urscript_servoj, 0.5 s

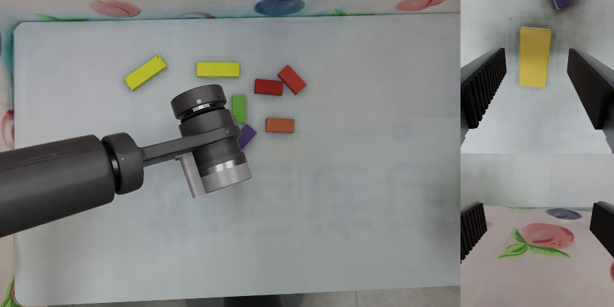R joints -34 99 103 -99 146 -147 59, 468 -395 329, 3 -3 -100, 100 1 3, 75. L joints -7 90 34 -80 -105 59 2, 479 107 52, -2 1 -100, -97 -25 1, 49. Camera 411 87 737, 5 -3 -100, -4 -100 3
servoj([-0.5860, 1.7341, 1.8058, -1.7218, 2.5426, -2.5710, 1.0331]) # right
rq_move(0) # right
servoj([-0.1245, 1.5724, 0.5968, -1.4032, -1.8399, 1.0243, 0.0343]) # left
rq_move(87) # left

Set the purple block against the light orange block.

servoj([-0.1246, 1.7397, 0.5885, -1.2482, -1.9198, 1.0541, -0.4944]) # left
rq_move(78) # left
